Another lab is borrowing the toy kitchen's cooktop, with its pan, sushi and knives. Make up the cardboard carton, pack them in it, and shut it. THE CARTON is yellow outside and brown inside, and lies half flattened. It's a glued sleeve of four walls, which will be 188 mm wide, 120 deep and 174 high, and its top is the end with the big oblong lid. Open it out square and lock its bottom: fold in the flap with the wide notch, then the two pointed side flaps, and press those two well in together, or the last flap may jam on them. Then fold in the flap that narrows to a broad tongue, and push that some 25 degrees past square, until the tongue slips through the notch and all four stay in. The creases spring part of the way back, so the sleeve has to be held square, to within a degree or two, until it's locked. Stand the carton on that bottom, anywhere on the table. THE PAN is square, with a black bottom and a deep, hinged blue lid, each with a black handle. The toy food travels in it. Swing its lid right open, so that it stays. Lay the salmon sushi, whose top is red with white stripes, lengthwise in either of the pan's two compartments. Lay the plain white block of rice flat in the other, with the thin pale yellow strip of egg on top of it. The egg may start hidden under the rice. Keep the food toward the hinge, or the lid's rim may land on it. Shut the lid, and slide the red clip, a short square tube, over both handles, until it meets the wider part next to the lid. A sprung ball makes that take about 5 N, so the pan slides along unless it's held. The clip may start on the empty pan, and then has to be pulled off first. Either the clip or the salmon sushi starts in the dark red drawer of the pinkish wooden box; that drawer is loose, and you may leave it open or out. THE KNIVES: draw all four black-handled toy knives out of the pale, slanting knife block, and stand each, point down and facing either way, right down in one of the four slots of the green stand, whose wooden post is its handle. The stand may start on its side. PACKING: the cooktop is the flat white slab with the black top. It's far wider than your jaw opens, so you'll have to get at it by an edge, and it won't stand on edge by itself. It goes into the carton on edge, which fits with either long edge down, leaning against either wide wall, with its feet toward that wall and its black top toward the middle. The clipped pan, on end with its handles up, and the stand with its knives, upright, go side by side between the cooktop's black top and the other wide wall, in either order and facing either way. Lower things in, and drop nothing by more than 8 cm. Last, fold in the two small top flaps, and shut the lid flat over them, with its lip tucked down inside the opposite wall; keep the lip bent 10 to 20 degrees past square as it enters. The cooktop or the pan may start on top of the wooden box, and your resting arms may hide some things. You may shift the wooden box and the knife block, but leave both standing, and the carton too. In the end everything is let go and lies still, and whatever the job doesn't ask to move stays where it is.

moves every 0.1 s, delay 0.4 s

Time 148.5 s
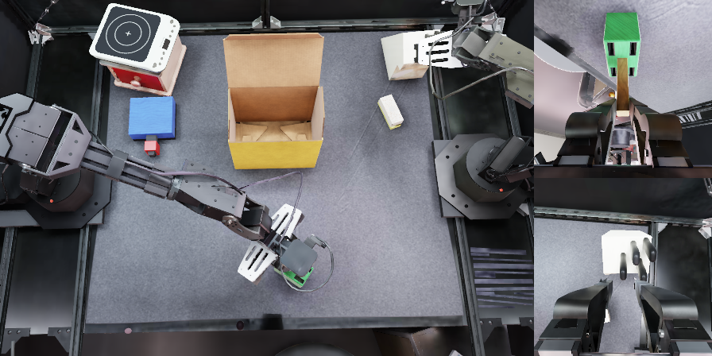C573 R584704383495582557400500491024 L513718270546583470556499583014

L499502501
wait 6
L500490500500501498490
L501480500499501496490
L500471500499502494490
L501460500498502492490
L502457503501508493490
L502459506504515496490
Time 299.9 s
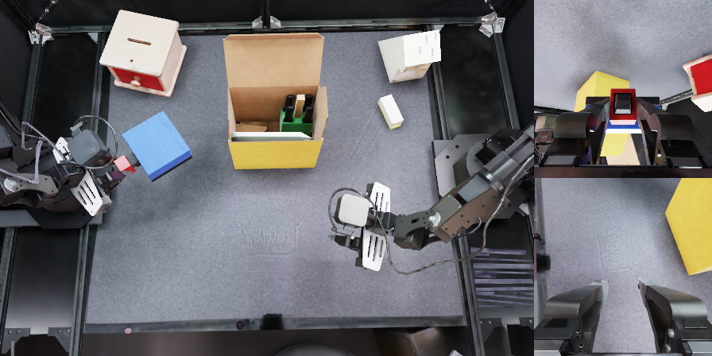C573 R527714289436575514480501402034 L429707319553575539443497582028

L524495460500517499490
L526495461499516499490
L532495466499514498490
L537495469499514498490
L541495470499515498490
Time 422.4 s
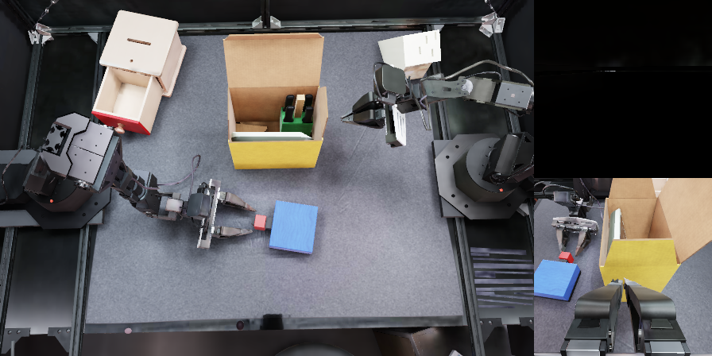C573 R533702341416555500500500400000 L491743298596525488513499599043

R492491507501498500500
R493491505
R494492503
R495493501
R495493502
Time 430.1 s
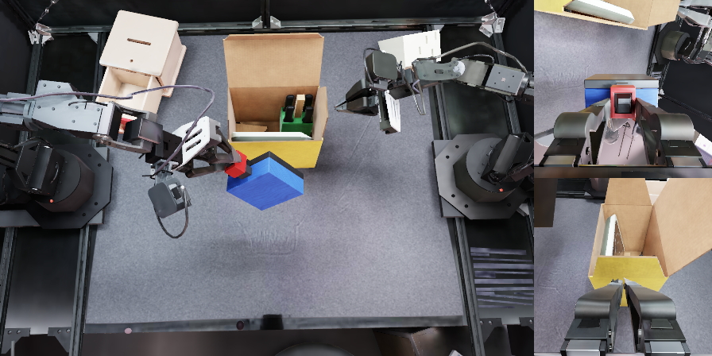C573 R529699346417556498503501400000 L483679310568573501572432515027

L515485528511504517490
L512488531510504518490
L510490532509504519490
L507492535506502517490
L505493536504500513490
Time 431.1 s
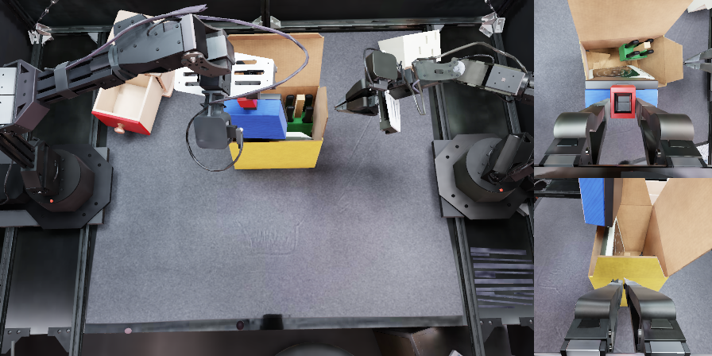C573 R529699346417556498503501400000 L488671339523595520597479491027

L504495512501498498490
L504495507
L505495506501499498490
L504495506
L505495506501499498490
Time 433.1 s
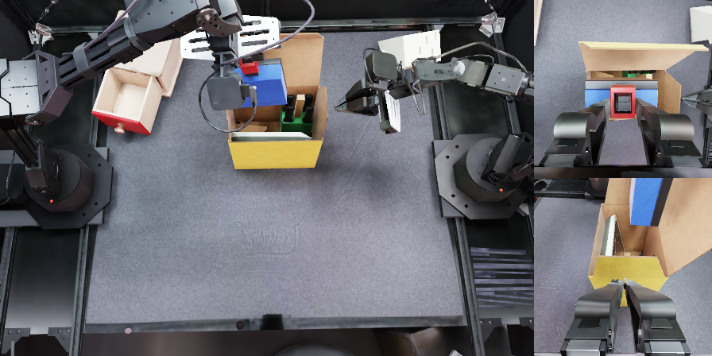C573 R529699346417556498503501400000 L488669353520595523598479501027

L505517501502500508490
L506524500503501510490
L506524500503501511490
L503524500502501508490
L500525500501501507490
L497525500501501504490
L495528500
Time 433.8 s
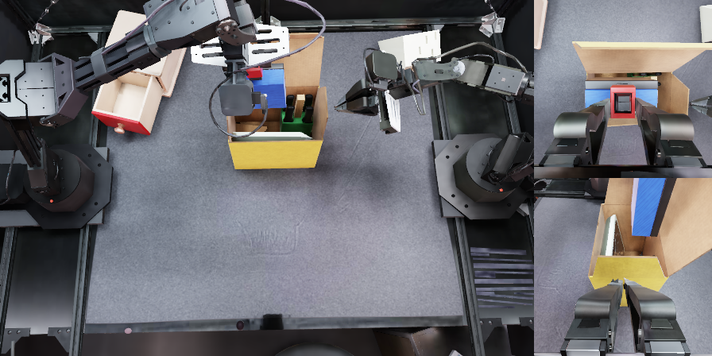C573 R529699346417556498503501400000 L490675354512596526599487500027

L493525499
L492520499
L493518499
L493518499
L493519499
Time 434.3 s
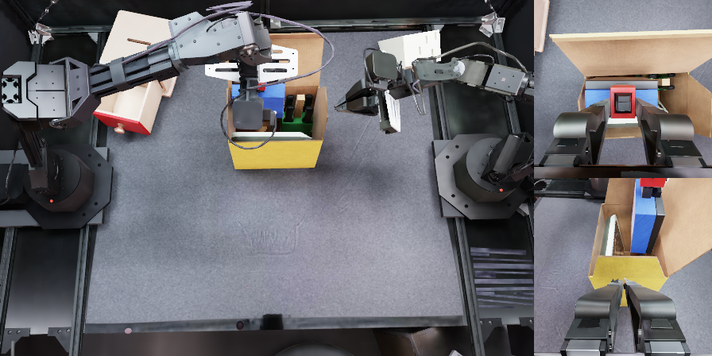C573 R529699346417556498503501400000 L491688354505596527600496498027

L494520499
L495519499
L495520500
L495519499
L496518500
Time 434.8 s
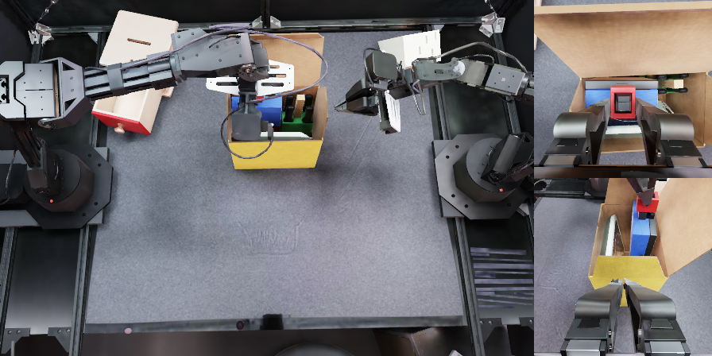C573 R529699346417556498503501400000 L490699354505596527600496498027

L496511500
L497507500
L496507500
L495507500
L495508500
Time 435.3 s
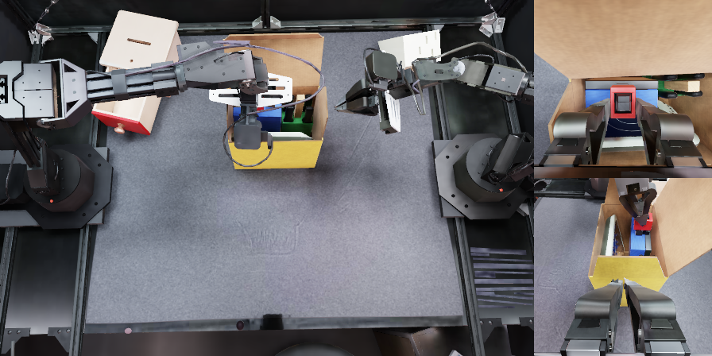C573 R529699346417556498503501400000 L490709354505596527600495498027

L496506500
L496506500
L496507500
L496507501
L496505500
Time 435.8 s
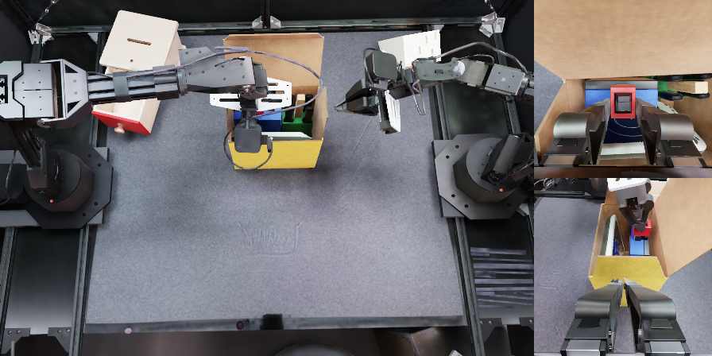C573 R529699346417556498503501400000 L490713353506596527600495498027

L495503500
L495503501
L495503500
L495503500
L495503500
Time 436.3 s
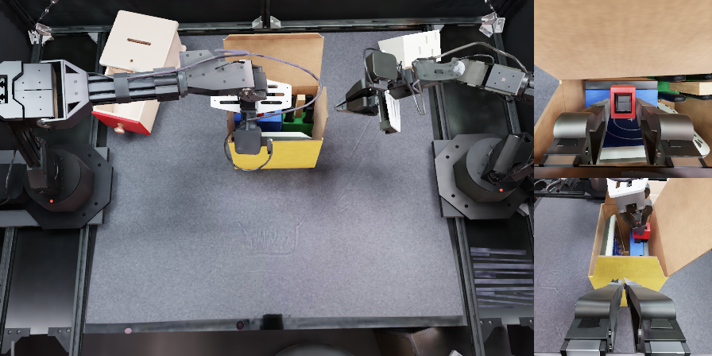C573 R529699346417556498503501400000 L490714354506596527600494498027

L496503501
L496502500
L496503500
L496503500
L497504500
L497503500
L498503499
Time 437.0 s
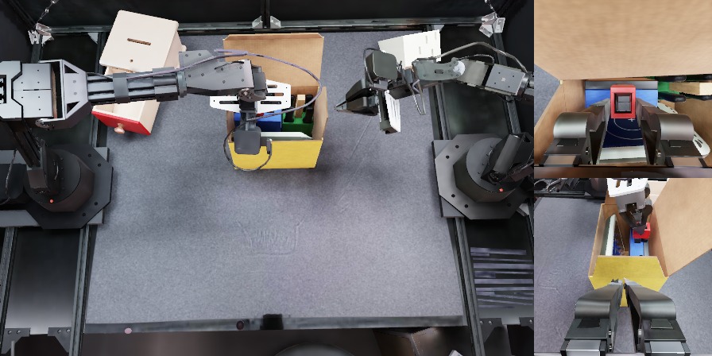C573 R529699346417556498503501400000 L490714354506596527600494498027

L497504499
L497503500
L498503499499499501515
L498503500500499500515
L498503500500499501513
L498503499
L497504500
L498504499
L498504499
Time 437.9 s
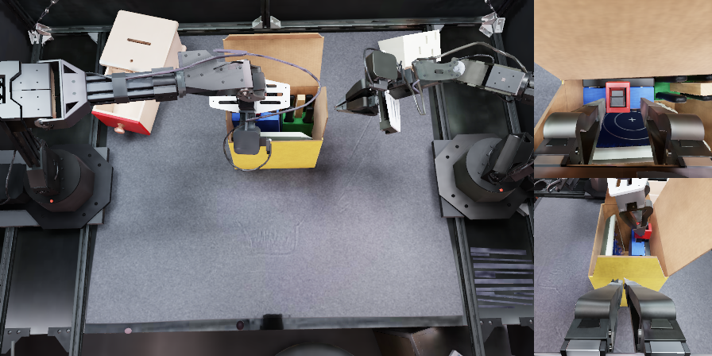C573 R529699346417556498503501400000 L490714354507596528600494498040

L499492499500500498500
L499481499500500495500
L500471500501500493500
L501463500501500490500
L502460500501499489500
L502459501501499489500
L503462501497496486492
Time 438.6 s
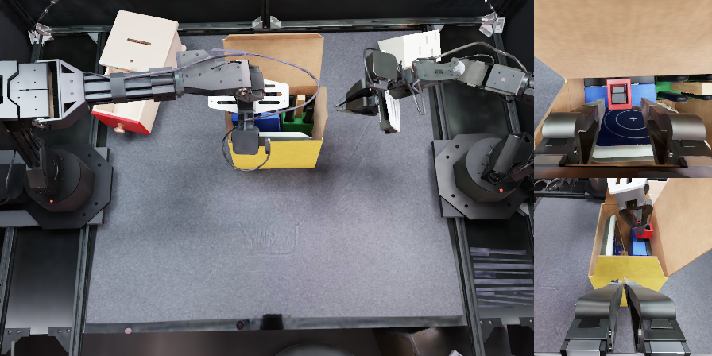C573 R529699346417556498503501400000 L489713353507596528600493499041

L503463500493493483492
L503463502491490480491
L501468504490489481495
L501470503489489482493
L501470502489489482495
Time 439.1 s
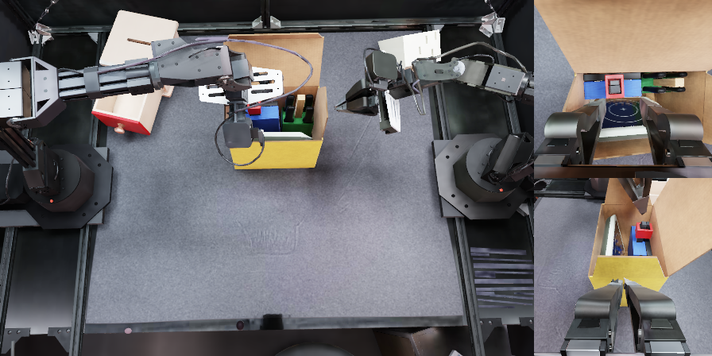C573 R529699346417556498503501400000 L490701352520594527598479502036

L500471499488489482493
L498472496488490482495
L495476489486490483493
L492480484485490484495
L489487481484490486493
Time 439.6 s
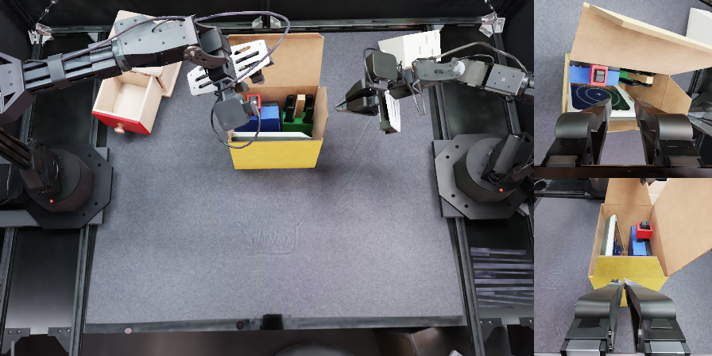C573 R529699346417556498503501400000 L491690352540590517588457522025

L488491480483490487495
L486492483483489488494
L484494486483488488500
L482494495484486489500
L481495499484486489500
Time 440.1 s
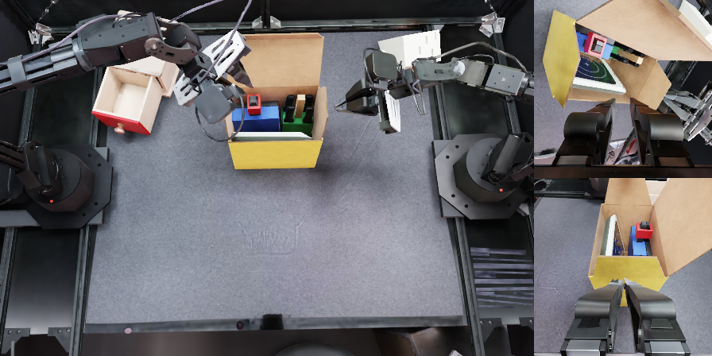C573 R529699346417556498503501400000 L489683345557582506572447545014

L481496505486485490491
L482496508486484490491
L484500509485483491500
L484504510485483491500
L487509509485484493500
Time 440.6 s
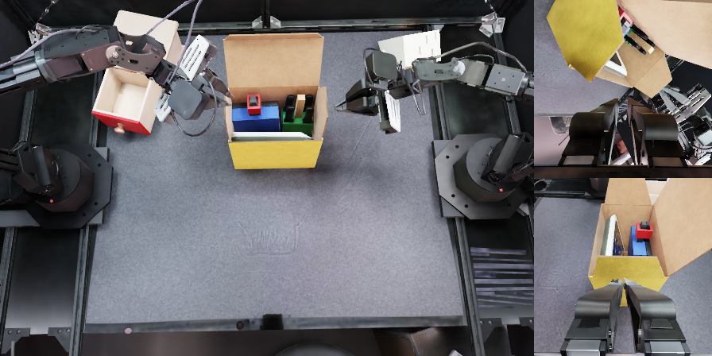C573 R529699346417556498503501400000 L481681340569573499553451569005

L490513507484484494500
L495517506483485495500
L498519505482485496500
L500520504483485497500
L501517504485487497500
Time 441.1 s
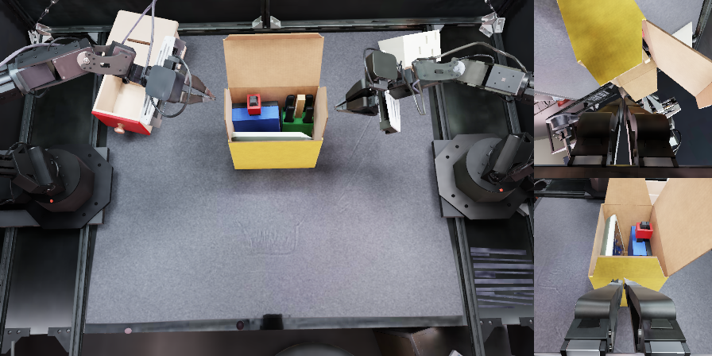C573 R529699346417556498503501400000 L474682343577564501529463588000

L502514504489490498500
L502512503491493499500
L501511503493494500500
L501512504494495501500
L502511504495495501500
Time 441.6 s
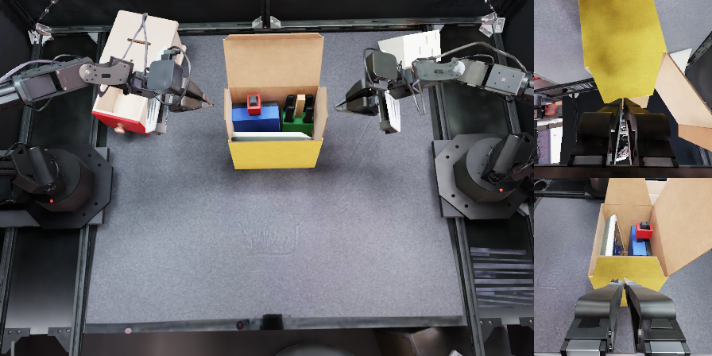C573 R529699346417556498503501400000 L473690344580560502508485599000

L502511504495496501500
L502511503495496501500
L502509503496497501500
L502506503498497500500
L502504502
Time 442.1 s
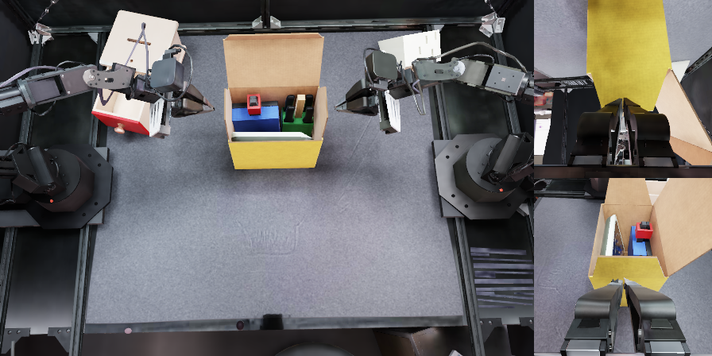C573 R529699346417556498503501400000 L473694344580559502501495600000

L502502502
L502501502
L502501502
L502501501
hold
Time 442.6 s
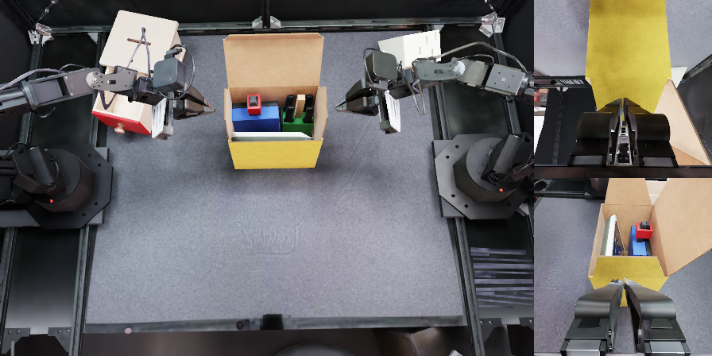C573 R529699346417556498503501400000 L473696345580560503497499600000

hold
hold
hold
hold
R492499502 L508496501
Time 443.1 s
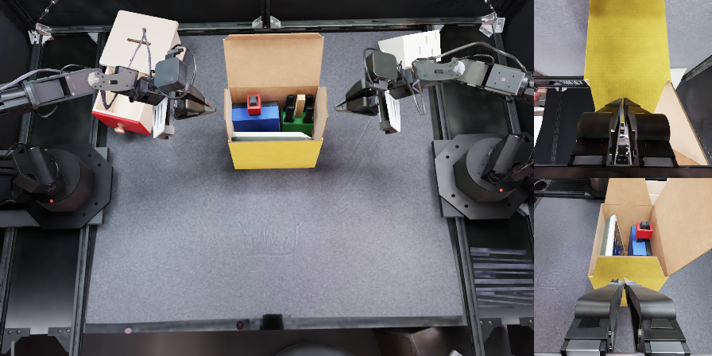C573 R529699346417556498503501400000 L473697345580560503496500600000

R485498503 L515495501
R478498503 L522495501
R474497500 L524497501
R474501499 L524501501
R474504500 L522506500
R477510499 L519510501
R479514499 L517513501
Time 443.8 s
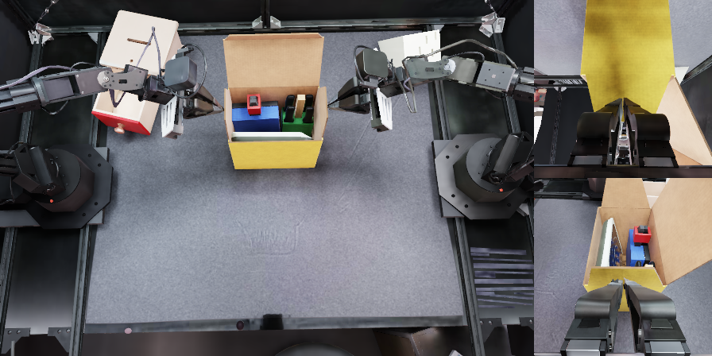C573 R525699347418557498503501400000 L478696345580560503497500600000

R483517499 L513517501
R488520499 L510518501
R493502499500500503500 L505501500501500497500
R497486498501501505500 L501485500501500495500
R500473497506504506514 L498469499497499497500
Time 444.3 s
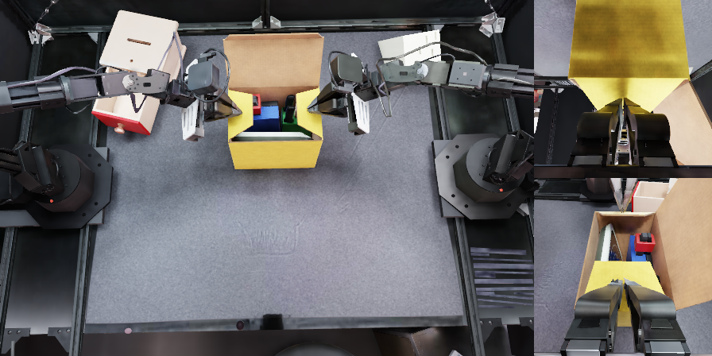C573 R515704347418557498503501400000 L487701346580560503497499600000

R501463498511509508509 L498457500493498499500
R500461497513510511512 L502447498493495503500
R500462497514509514505 L505444497494493507500
R502468501511508516511 L515456488498493511500
R504475504508508514508 L522471480500494513500
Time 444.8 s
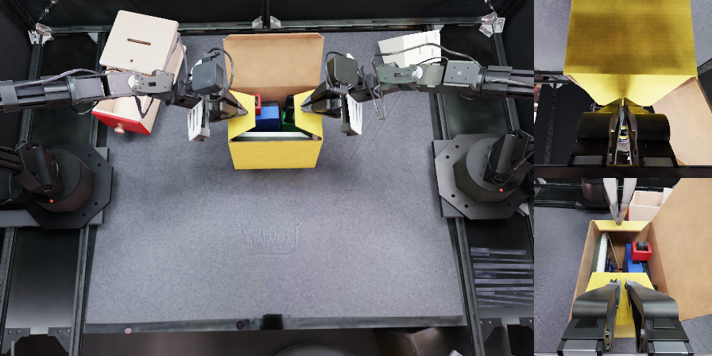C573 R513701347415552504499505400007 L489698345582558502496503600000

R503484502505503511505 L517486485503498509500
R503488501505501509500 L513490490503498506500
R506486507507501513508 L518491490503491506500
R510484514507502518508 L525493480503486508500
R510488513506502514505 L521493481505491506500
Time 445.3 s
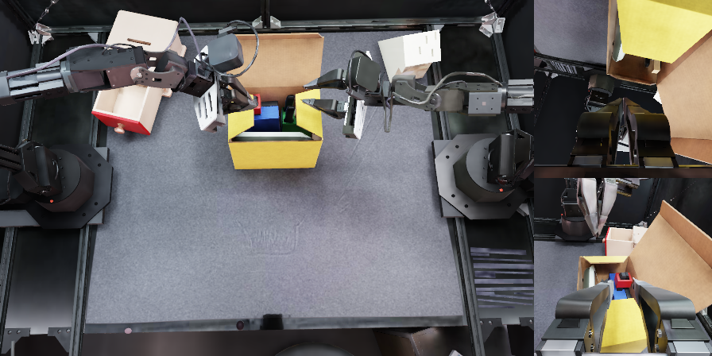C573 R512686348408532523481514403022 L495683340573569502484514598000

R514491519503501515508 L520494483507489504500
R518493525500500518508 L522493488507483502500
R516497522500500513505 L516493490506488501500
R516501522497496510509 L515493487508488498500
R517505521492492510508 L517493491508484496500
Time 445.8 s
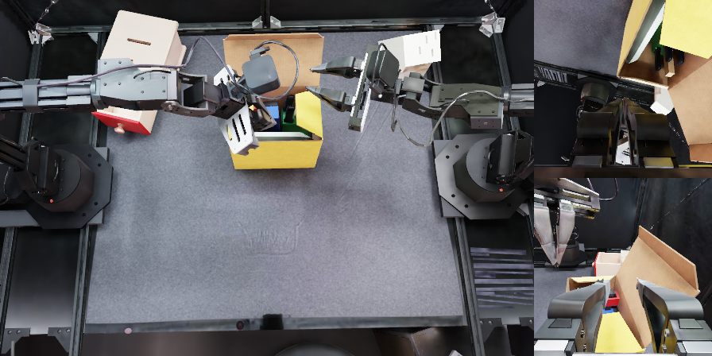C573 R514680353404511527474513404031 L504683332563577512469510594000

R515505521493494508500 L513495494507488496500
R515508518491491504500 L513495491508488494500
R513510514487487503500 L515496493509484492500
R514513516484487501500 L515501492512482491500
R509513512484486499500 L513505491513483490500
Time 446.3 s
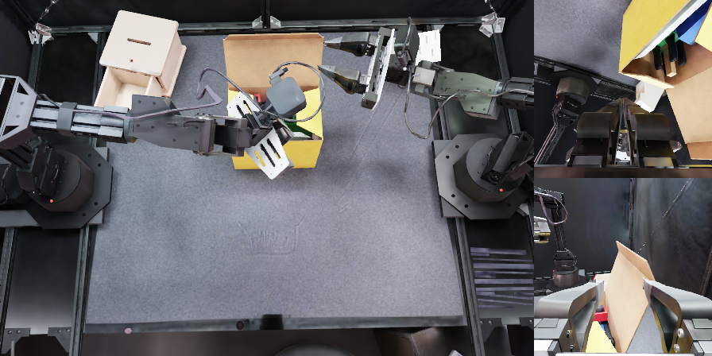C573 R521677365404493525475499403045 L512684327556577531448503585000

R503514503484484497500 L507507498514483489500
R501515499485483496500 L503508503515484489500
R493510499491489497500 L501509506516485488500
R485504499497495499500 L499510506517487487500
R479500498 L498504506512492491500
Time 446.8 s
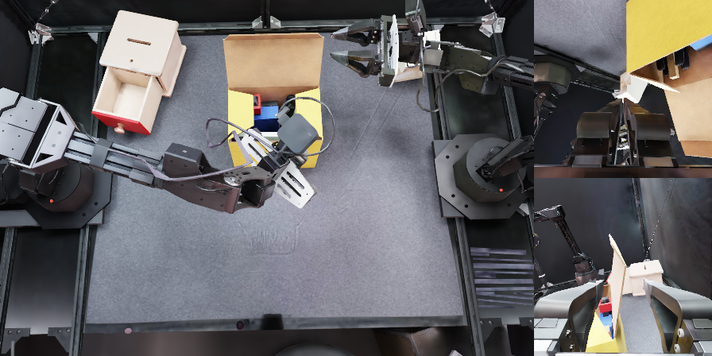C573 R526682371401495509492476403045 L518690322552567554428499570000

R476498498 L498496505508497495500
R484497492508499500492 L498490506504499497500
R492494487516499501492 L498490505503499498500
R497493482521500501487 L498490506
R500494480522500500491 L498490505
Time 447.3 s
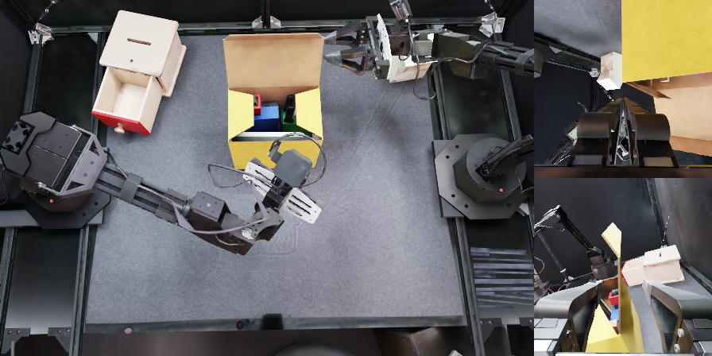C573 R521686371400500498502465406045 L518697322547549573417498555000

R501497478522500500487 L498491504
R502498478522499500491 L499493502
R501501477521499500487 L499493502
R501502477521499500492 L499494501
R501504477521499500492 L499494501
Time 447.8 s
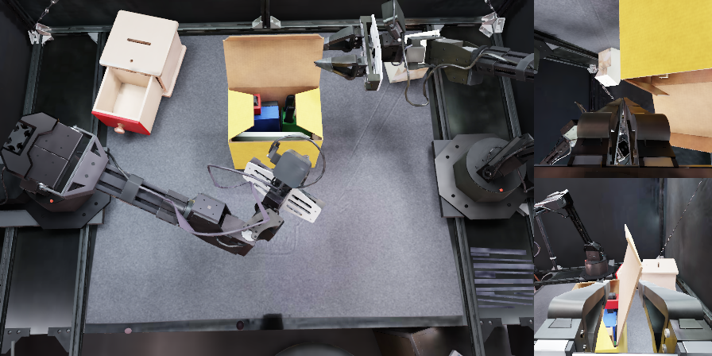C573 R518684366400499498502492400028 L518696323547546575416497554000

R501505477521499499500 L500497501
R501506478520499499500 L500498501
R502509477520499499500
R501510479520499500500
R501511479520499500500
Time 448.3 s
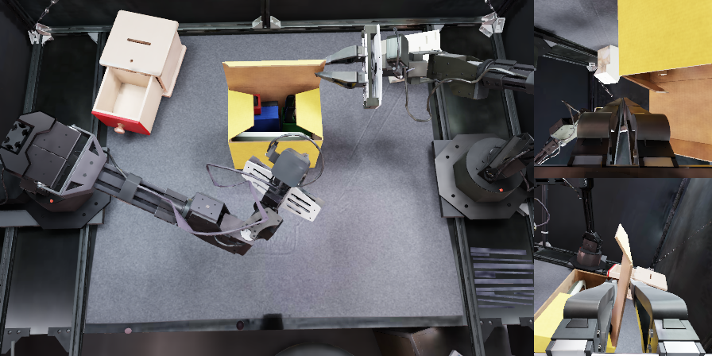C573 R518685359400499497502528404012 L518695323547545575416498554000

R501512481520500499500
R502514481520499499500
R502516481520499499500
R502517482519499499500
R502517484517499499500
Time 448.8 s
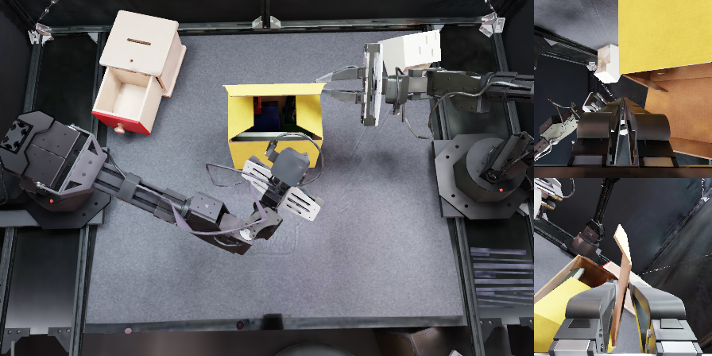C573 R518688352400499497502560420010 L518694323548545575416498554000

R502516487514499499500
R502515488512499499500
R502511491506499499500
R502512491505499498500
R502513491507499498500
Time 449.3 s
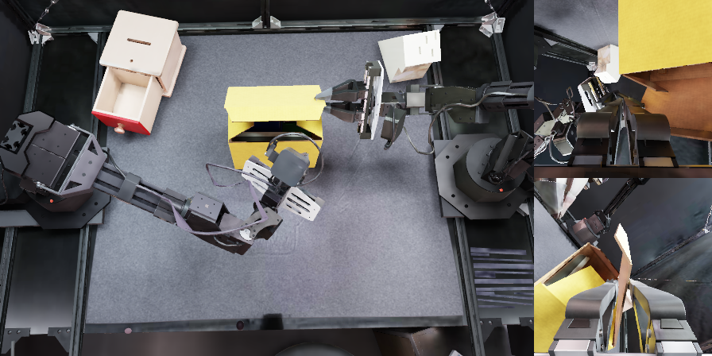C573 R518693346400499496501583444010 L518694323548545575416498554000

R503515489508498498500
R503515489508498498500
R503513492505499498500
R503510494502499498490
R503508494500499499490
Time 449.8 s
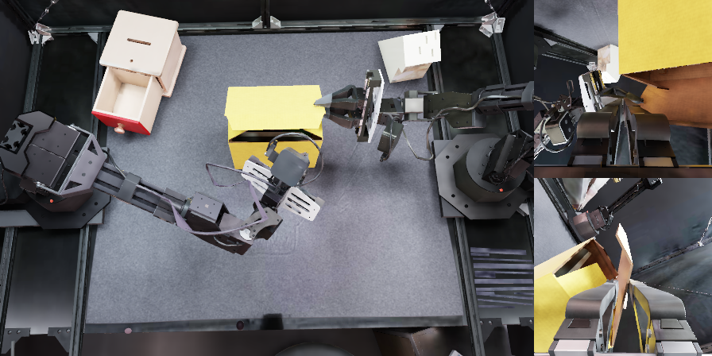C573 R518695345400499497500591458010 L518694323548545575416498554000

R503507496
R503504497
R503504496
R502503497
R501501498
